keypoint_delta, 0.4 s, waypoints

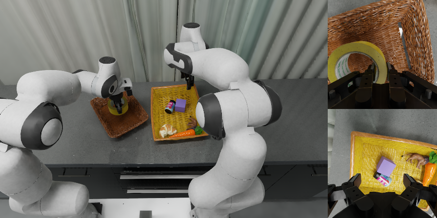R 107 777 801, 0 100 0, 28 0 -96, 85. L -254 876 702, -3 100 -2, 31 -1 -95, 21. Camera 982, -1 78 62, 100 1 0

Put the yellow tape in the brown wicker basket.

R500500500499500504501500496 L494527488502501523515500485
